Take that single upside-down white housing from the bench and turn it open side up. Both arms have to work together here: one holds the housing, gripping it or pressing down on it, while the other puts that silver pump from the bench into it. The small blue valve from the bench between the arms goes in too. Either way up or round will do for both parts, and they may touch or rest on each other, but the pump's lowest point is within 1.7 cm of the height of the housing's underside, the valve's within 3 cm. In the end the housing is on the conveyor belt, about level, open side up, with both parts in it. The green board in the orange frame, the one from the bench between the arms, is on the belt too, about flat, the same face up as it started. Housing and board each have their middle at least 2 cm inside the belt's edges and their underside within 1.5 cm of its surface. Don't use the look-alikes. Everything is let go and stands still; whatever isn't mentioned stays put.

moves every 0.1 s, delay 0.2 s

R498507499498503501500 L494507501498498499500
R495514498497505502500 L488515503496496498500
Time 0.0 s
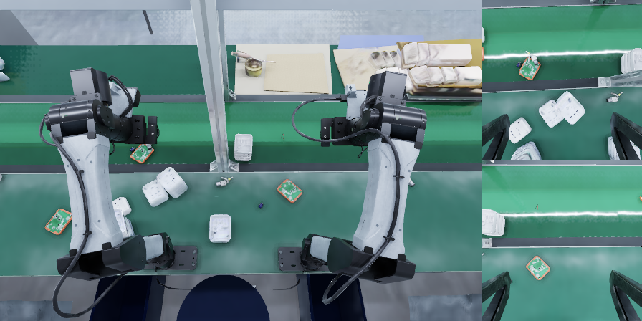C561 R567639344502587550600496502098 L433638343501586551600499499098

R493523496495509502500 L479526504492493497500
R491526496495512503500 L475533506490491496500
R492522494496514502500 L476531506491492496500
R493522494496516502500 L476531504491492496500
R493523494496517502500 L475531501491492496500
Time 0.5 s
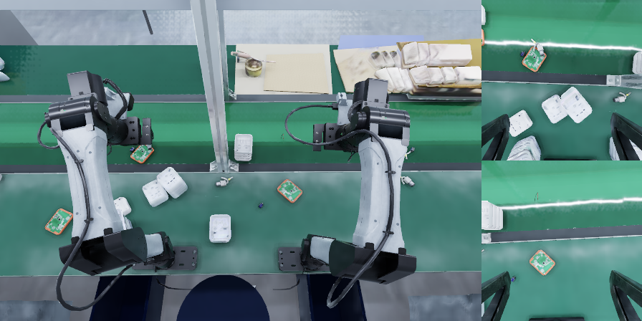C561 R563650343502592540600500495098 L425647344499591541599496510098

R493526494495518502500 L473534500490492496500
R496517496498514501500 L481525500493495497500
R496517497498514502500 L481525497492496497500
R494520497497515502500 L478527494491495497500
R491527495495516502500 L473533491488494496500
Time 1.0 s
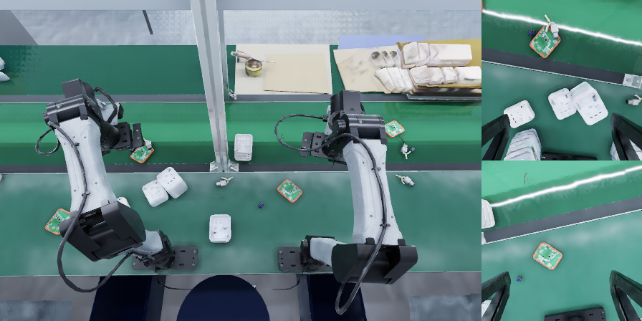C561 R560661340505595530598502479098 L416658343500596529597494522098

R494519498498513501500 L480526493491496497500
R495521498497514501500 L482525489491496498500
R494525498496514502500 L481527484491495498500
R491532496493516502500 L477533480488493498500
R490533497493516503500 L477536476487492498500
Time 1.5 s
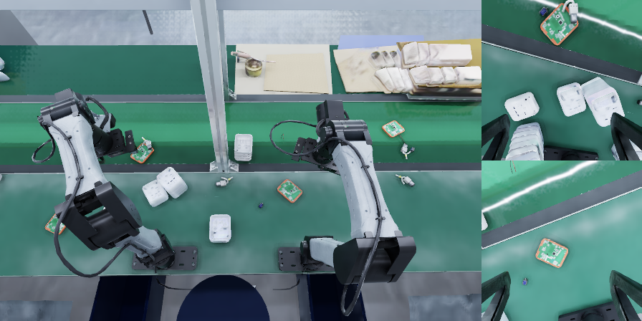C561 R556672338506597522594503465098 L408669339503599516594492533098

R490533497493517503500 L479534473488492498500
R490532497493517503500 L480533471488491498500
R493521498495513502500 L486522480492495500500
R492521498495513502500 L488523479492495500500
R490524498496513503500 L488525475491493499500
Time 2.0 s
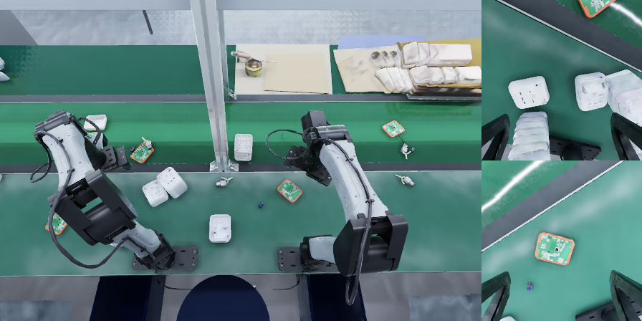C561 R553685335506599509586500449098 L401681329506600501589494546098

R487531497493514504500 L487531468489490498500
R490522497495511503500 L490524476492493499500
R490522498496510503500 L492523480493494500500
R491523499497509503500 L492523484494495500500
R491526497496509503500 L493525483494495500500
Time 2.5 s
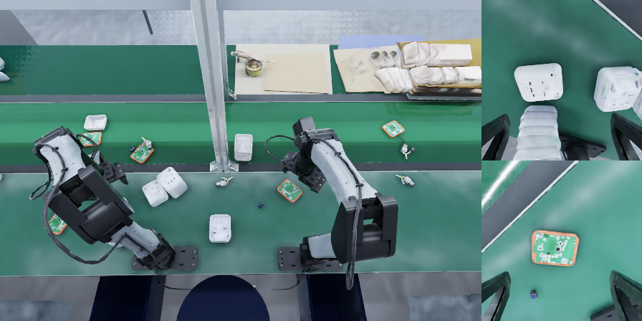C561 R550694334504600502578498438098 L398690321509599492584497554098

R492523497496508503500 L494523484494495499500
R493517498497506502500 L495518486495496499500
R494510499498504502500 L496512490497497500500
R495509500499503501500 L497511493498498500500
R496509501 L498511495
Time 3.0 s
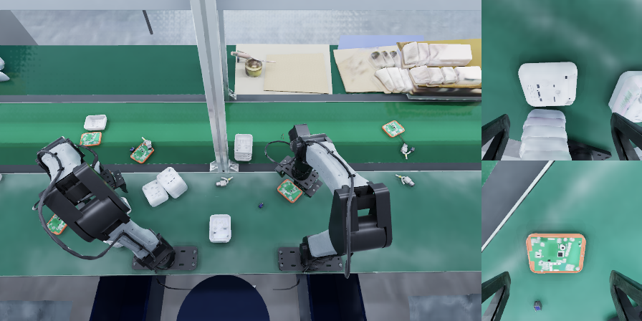C561 R548703333502600496573496432098 L396697316510599487581499558098

R497511500 L499512496
R497511500 L499513495
R497510500 L499513495
R497510500 L499513495
R497507500 L499510496
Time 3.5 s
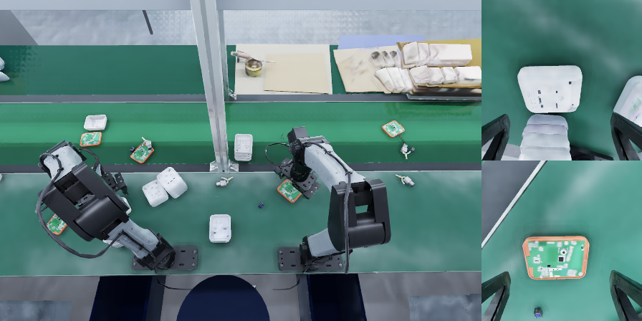C561 R548706333502600496572496431098 L395701316510599487581500558098

R497505500 L499507496
R497502501 L499505496
R497502501 L499505496
R497502501 L499504496
R497502501 L499503497
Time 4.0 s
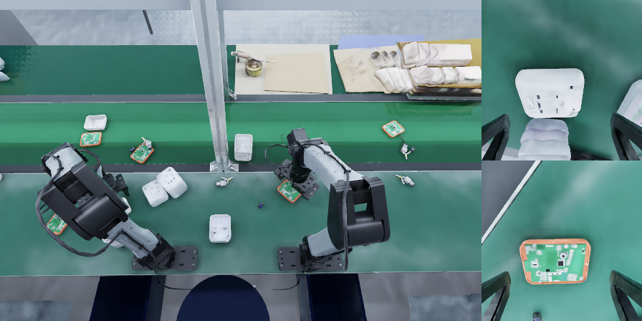C561 R548708332502600496572496431098 L395702316510599487581500559098

R497501500 L499502498
hold
hold
hold
hold
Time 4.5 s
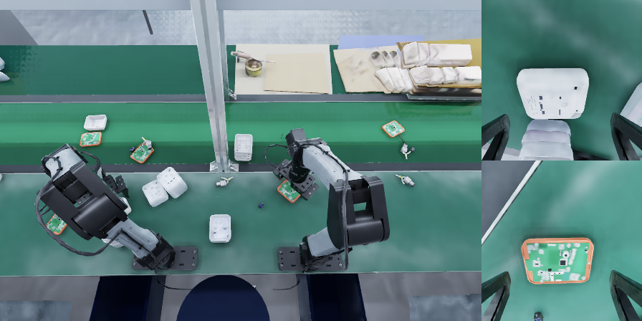C561 R547708333501600496572496431098 L395703315510598486581500559098

R499507500 L498505498
R499514500 L496510496499500500500
R498519498499499500500 L497516495
R498520497 L498520496
R499513498 L500521497
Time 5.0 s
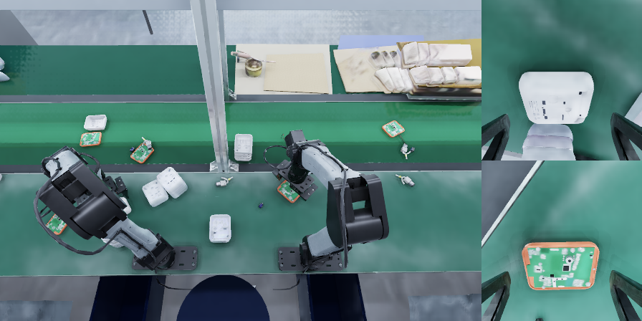C561 R547712333501600497572497431098 L394706314510598486580501560098

R500505498 L501519498
L501511498
L501504499
R500499501501499500495 L500500500500501500495
R500499501501499500495 L500500500500501500495
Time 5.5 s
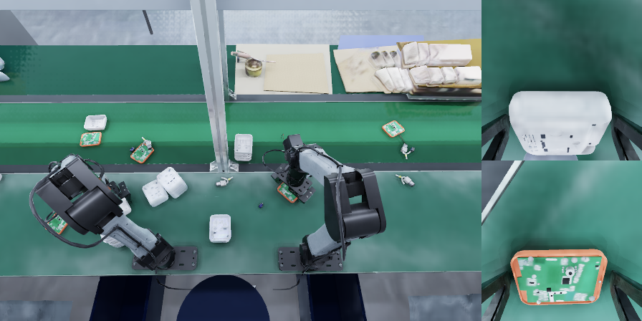C561 R546715332501600496572496431098 L394713313511598485580501560098

R500499500501499500490 L500500500500501500490
R500499500501499500490 L500500501501501500490
R500499501501499500490 L500500501501501500490
R500499500500500500490 L500500500500501500490
R500499500500500500490 L500499500500501500490
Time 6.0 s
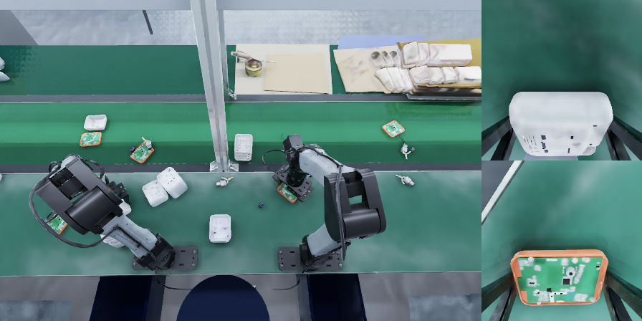C561 R546715332501600496572496431082 L394713313510598485580501560082

R500499500500500500493 L500499500500501500494
R500499500500500500494 L500499500500501500495
R500499500501500500495 L500499500500500500495
R500499500501500500495 L500499500500500500505
R500489502500500500505 L499489502
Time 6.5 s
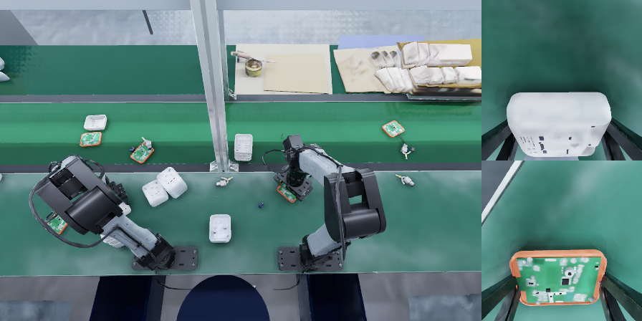C561 R546715332501600496572497431077 L394713313510598485580501559077

R500480504 L497479503
R506470522 L495462514505503500500
R512463542505500501500 L491448527512506502500
R519477550506500501500 L494451534516509502500
R524497546 L499461536519511502500
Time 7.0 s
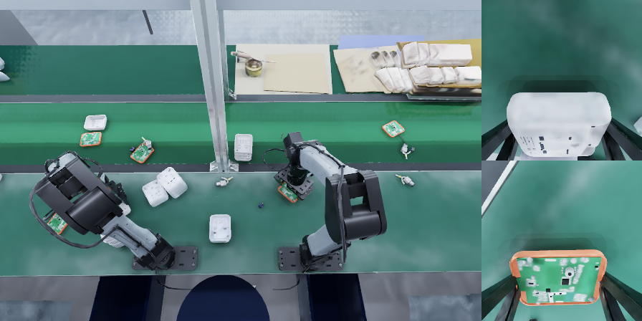C561 R547708335501600495572496431077 L394706313514597483581499558077

R526511539 L505470534518512499500
R519508530 L507477527514510498500
R519503534 L507476529515510498500
R521500539 L508475531517510499500
R525501544 L509472534519512498500
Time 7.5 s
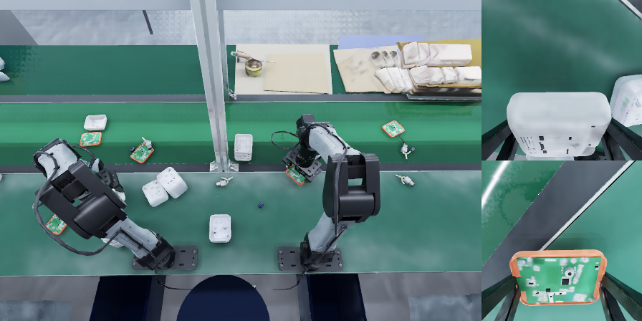C561 R555709348501600495572496431077 L394698321514599495587490548077

R520501532 L508475529516510499500
R520498531 L509474528516510499500
R522495534500500500500 L511473528516511498500
R526494542 L512470531518512498500
R521497532 L510473527516510499500
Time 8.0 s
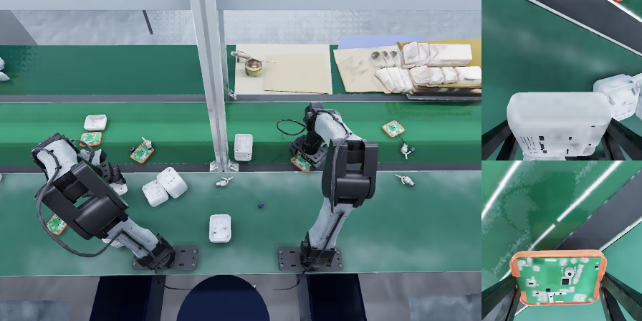C561 R562708362500600496572497431077 L396694328518598507591481537077

R520509529 L517471527519511498500
R520520528 L522467528521513497500
R518521523 L521468526519512498500
R513523514 L528466525521514497500
R508522511 L534464524523515496500
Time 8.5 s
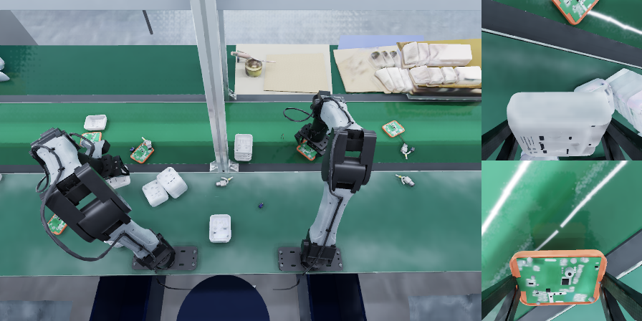C561 R568712373500600495572497431077 L401688334522595520594474521077

R507516509 L530468519520513496500
R506513502 L536471513519513495500
R505511499 L542474509518513494500
R505510500 L542475508517512494500
R505510499498501500517 L543472506518512495500
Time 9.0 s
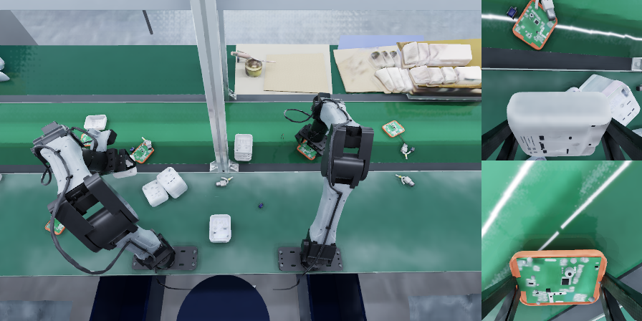C561 R569715376500600498572498431077 L410680339529589534595468502077

R505510499498501500517 L545473504518512494500
R505508499498501500510 L549473502519513494500
R504498501 L550473500519513494500
R502488503 L551474498518512493500
R502482505 L552474496518512493500
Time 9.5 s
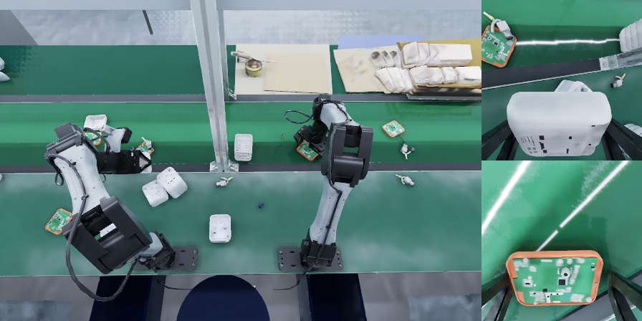C561 R570717375500600496572497431093 L425673338537581545593467483077

R502482508 L540479497514509493500
R497474505505500502500 L541479496513509492500
R492465501507500505500 L544480496514509492500
R488454498509499507500 L550479493515511491500
R480449493513499510500 L552477490515511490500
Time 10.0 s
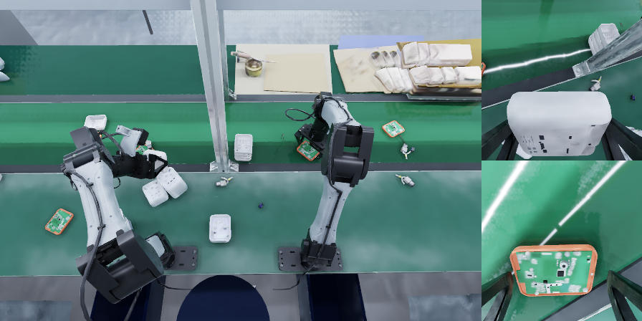C561 R570714374499600494572497431093 L440667337545571554589470466077

R474452486516499513500 L552479490514511490500
R472461482514499514500 L548481489513511490500
R469466481514498515500 L548483487512511489500
R468468481515498517500 L549485486511512489500
R470470481513498516500 L544487486509511490500
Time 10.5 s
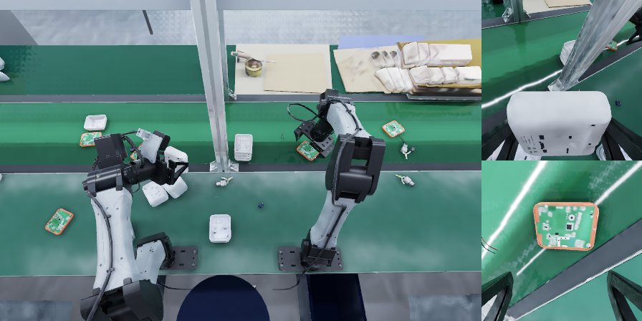C561 R562700369486599509571517432093 L457661335556556561581478446077

R468468481514498517500 L543488486508511490500
R467468480515498517500 L544490486509511491500
R471471482513498516500 L536493487507509492500
R469469481513498517500 L535495487507508493500
R466469479514499519500 L537495488509509493500
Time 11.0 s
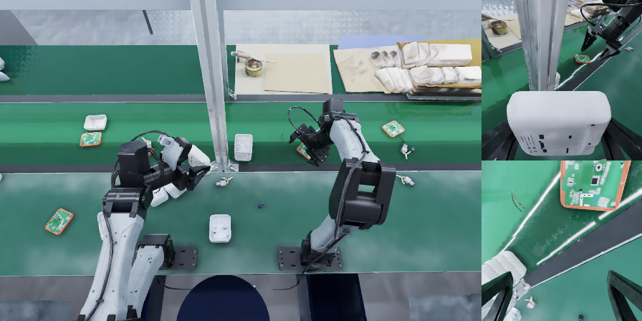C561 R552692361468592524568540439093 L475657332571539559568485429077

R471473481512499516500 L531497489506507494500
R469470480513499518500 L529498490506507495500
R467470478513498519500 L531496491509508495500
R471474479510498517500 L526497492507507496500
R469471478511498518500 L519500493505505497500
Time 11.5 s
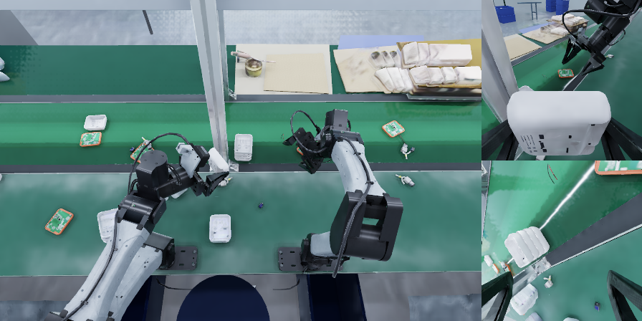C561 R543685354452579539559562448093 L489654329581524554557494418077

R465472476512497519500 L517499495504504498500
R468476477509497517500 L514500495503503498500
R467473476509497518500 L508501496
R466473474510496519500 L504501497
R470477475508496517500 L503498497
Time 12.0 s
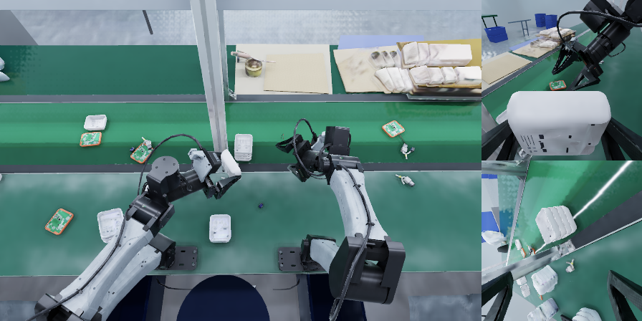C561 R534676349439561551547579461093 L495654327584518551552500414077

R470476473507496518500 L503497497
R468477472508496519500 L503497496
R471480473506497517500 L503497496
R471480472504497517500 L503498497
R472481473504497517500 L502499498
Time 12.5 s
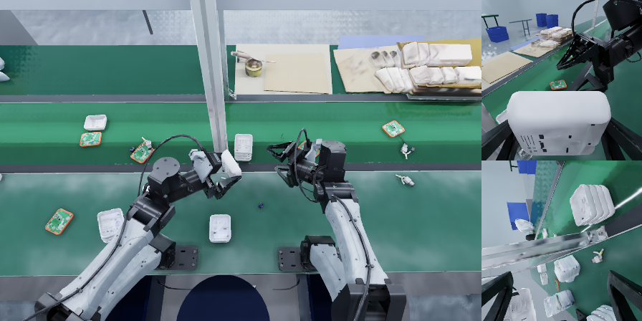C561 R523666340428538558532593480093 L496654327584518551552500415077

R476483476504498515500
R481486481502500514500
R485488485502502512500
R487491487501502510500
R490491490501503509500
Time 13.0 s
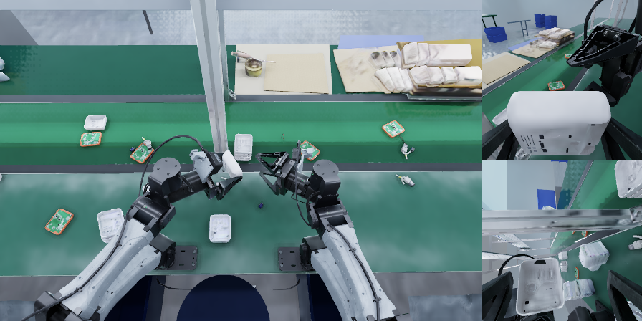C561 R512659331419517556516599494093 L496654327585517550551499414077

R493492493501503507500
R495493494501503506500
R496494495501503505500
R496494495502502505500
R496494495502502505500
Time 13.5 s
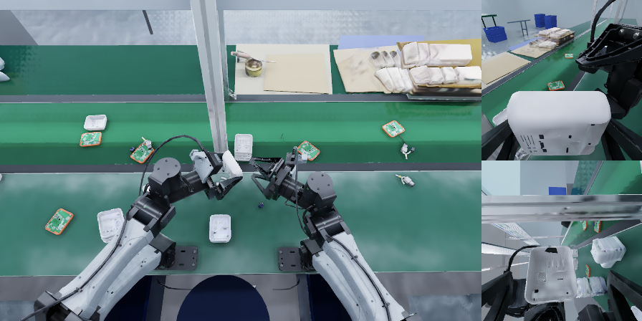C561 R508656328418509556508600497093 L496654327585518550551499414077

R496494494502502505500
R498495495501502504500
R500496498501502503500
R501496499
R500497498
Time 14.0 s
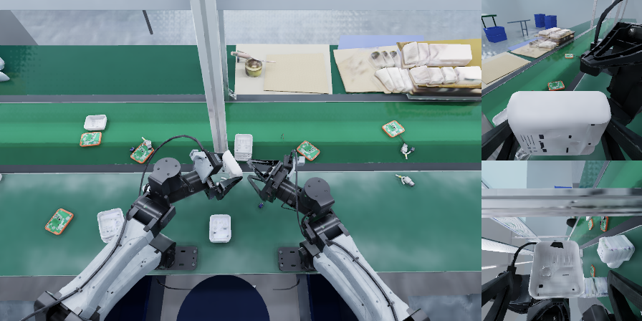C561 R506654326418504557505600499093 L496654327585517550551499414077

R500498497
R500498497
R500498498
hold
hold
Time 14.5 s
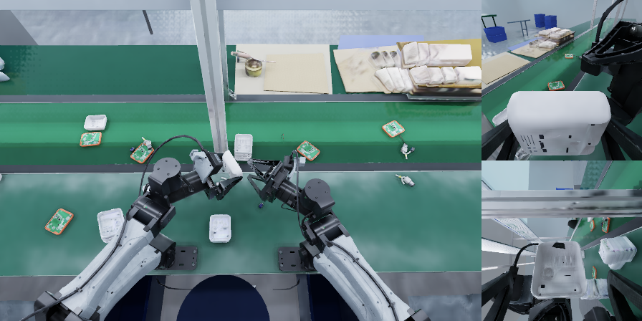C561 R506654326418503558504600499093 L496654327585517550551499414077

hold
hold
hold
R494500499
R488499498
R482501499500500499500
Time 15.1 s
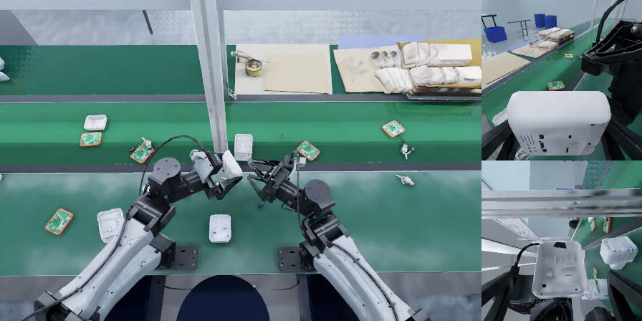C561 R506653325418502557503600500093 L496654327585517550551499414077

R480503503499502497500
R481502505499503497500
R484498506501504498500
R492492507503505499495
R498490507503504499495
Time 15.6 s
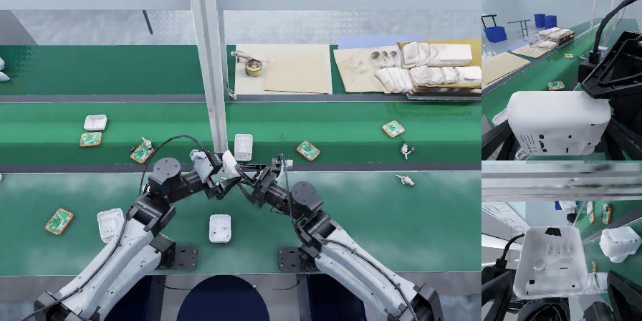C561 R496656323416505554505600498093 L496654327585517550551499414077

R501489506503503500490
R500488504503502500492
R499488503503501500500
R500488504503501500500
R499490502
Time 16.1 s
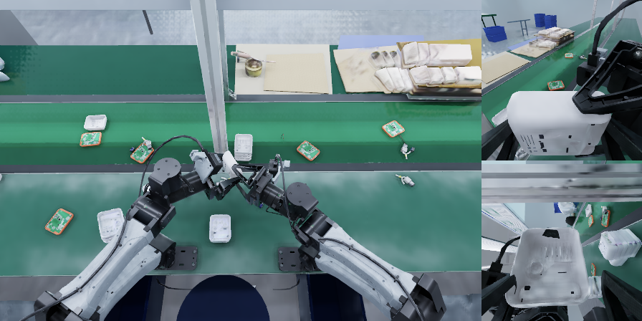C561 R496656324418505557505600498081 L496655327585518550551499414077

R499495501
R500498501500500499495
R500500501500500499495
R500499500500500500490
R500499500500500500490
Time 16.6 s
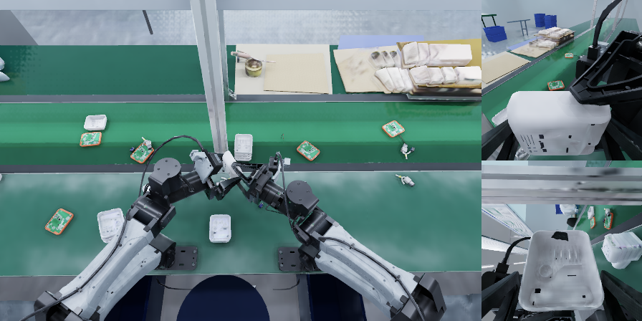C561 R496654324418505557506600500077 L496655327585518550551499414077

R500499500500500501490
R500498500501500501491
R500498499501500501494
R500498499501500501495
R500498499501500501495
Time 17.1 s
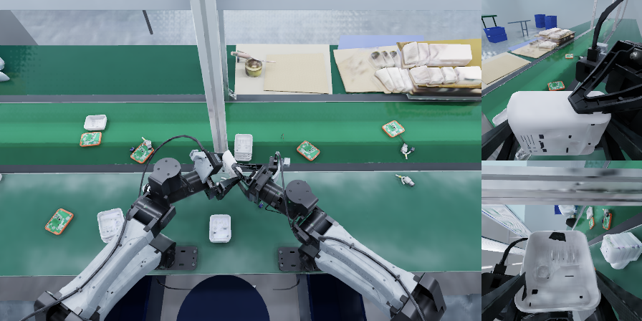C561 R496654325418505557506600500065 L496654327585517550551499414077

R500498500501500501505
L500499500500500500514
L500499500500500500514
R501502499 L500499500499500500509
R501505500
R500505500
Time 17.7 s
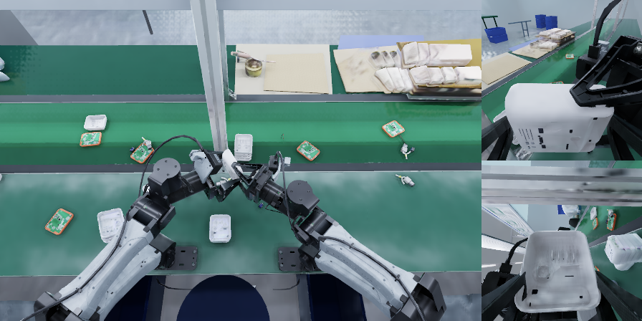C561 R496652325418503557504600502065 L496654327584518551552499414090

R500506500 L500497500
R500505500 L492498496
R500504500 L485498492
R500503500 L477498488501502504495
R500503500 L472500485502503508495
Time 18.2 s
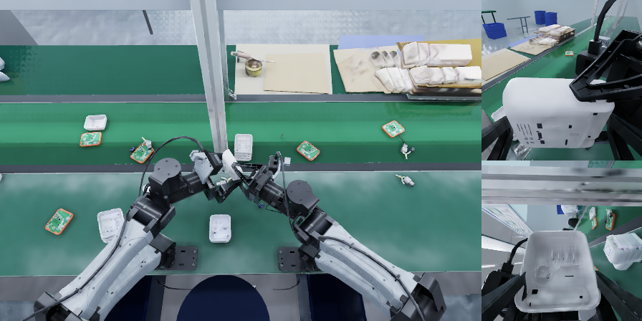C561 R496653325418503557505600501065 L494656326584520551553497415090

R503505500500500497500 L482498490504506514490
R506507501501501494500 L493495496506508517490
R512509503505501489500 L500497503506509520490
R516507505508502485500 L499503507505507522490
R519507504511501482500 L498507510505505523490
